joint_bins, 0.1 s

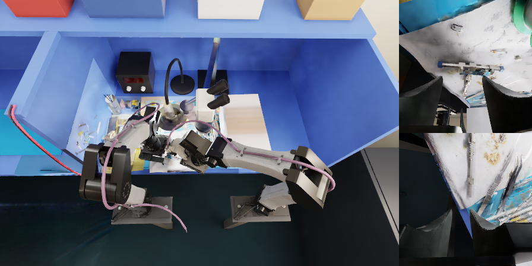R joints 59 82 50 -33 -2 -11, 152 21 54, 19 37 -91, 93 -35 5, 29. L joints -8 85 46 -52 6 -84, 206 147 26, -3 -10 -99, 97 -24 0, 65. Camera -117 33 852, 46 -3 -89, -2 -100 2

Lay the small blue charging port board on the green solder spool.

128 128 128 128 128 128 88 128 129 129 127 128 128 191
